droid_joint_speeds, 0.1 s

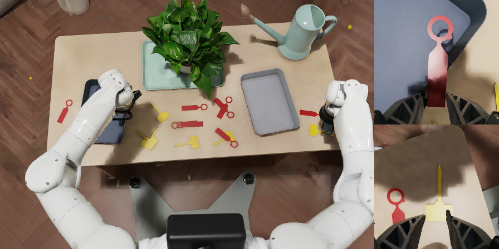R joints -41 -33 44 -62 149 -14 -89, 433 -481 72, -4 -13 -99, -96 28 0, 24. L joints 25 -46 -17 -76 -150 27 79, 498 265 76, 12 8 -99, 53 -85 0, 22. Camera 74 30 1177, 31 0 -95, -1 -100 0

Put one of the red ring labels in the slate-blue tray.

[0.00, 0.00, 0.00, 0.00, 0.00, 0.00, 0.00, 0.70, 0.01, 0.34, 0.20, 0.25, 0.12, 0.46, -0.50, 0.89]
